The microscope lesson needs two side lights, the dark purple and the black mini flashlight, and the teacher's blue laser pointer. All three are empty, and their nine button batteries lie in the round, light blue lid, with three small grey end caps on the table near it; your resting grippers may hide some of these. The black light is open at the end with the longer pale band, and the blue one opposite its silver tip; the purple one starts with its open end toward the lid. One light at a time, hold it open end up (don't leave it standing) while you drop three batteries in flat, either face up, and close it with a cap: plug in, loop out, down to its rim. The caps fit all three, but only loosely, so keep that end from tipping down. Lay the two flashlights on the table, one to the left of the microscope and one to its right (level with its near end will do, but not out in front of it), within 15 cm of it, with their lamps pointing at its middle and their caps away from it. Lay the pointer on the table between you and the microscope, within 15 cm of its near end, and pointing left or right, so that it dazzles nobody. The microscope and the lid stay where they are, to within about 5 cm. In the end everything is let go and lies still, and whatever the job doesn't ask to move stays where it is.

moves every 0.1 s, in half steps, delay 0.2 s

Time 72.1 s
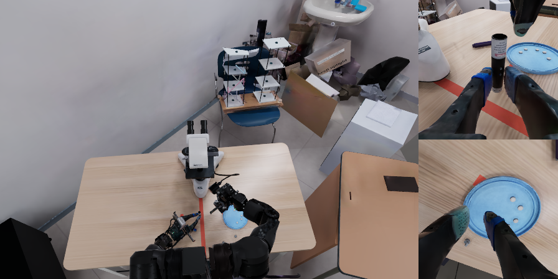C556 R514806353500600499578500562018e552737317 L483803345580501560560500420011e438757285

R543532507
R537526506
R529520505e499512490
R520520502e493514491
R510522499
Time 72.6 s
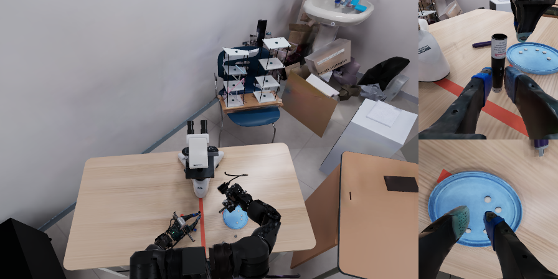C556 R523813356500600499579500562018e553737316 L483803345580501560560500420011e438757285

R498522496
R500518500
R504518500
R504520498
R502516498
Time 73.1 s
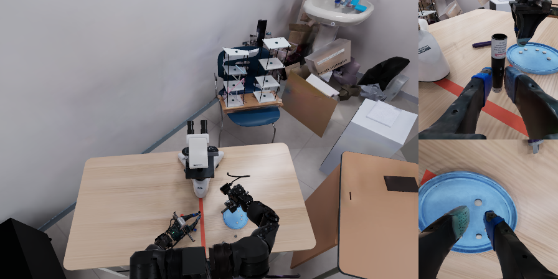C556 R525817357500600499579501561018e551739315 L483803345580501560560500420011e438757285

R502510496
R502504498
R502504498
R502504498
R502504498
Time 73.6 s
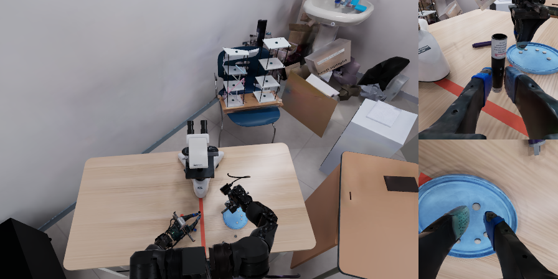C556 R526819357500600499580501560018e550740315 L483803345580501560560500420011e438757285

R502504498
R500502498
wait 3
R498506500
R498512500
R498512500
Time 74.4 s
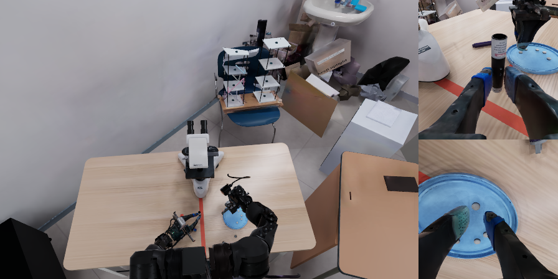C556 R526819357500600499579500561018e550740315 L483803345580501560560500420011e438757285

R502512500
R502510500
R502508500500500500493
R502506500500500500493
R502502500500500500490
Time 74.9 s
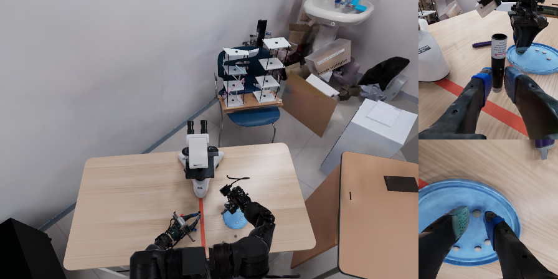C556 R525822357500600499579501561017e548741316 L483803345580501560560500420011e438757285

R504502502500502500494
R506502503
R506502501
R506502501
R506502503
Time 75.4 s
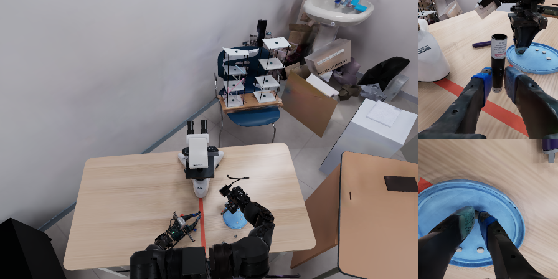C556 R524822356499600498579502562007e548741316 L483803345580501560560500420011e438757285

R506502501
R506502501
R506502501
R506502501
R506502501
R506502501
R506502501
R506502501
R496462498
R483422496
R449410489
R422416486
R409422482
R409424482
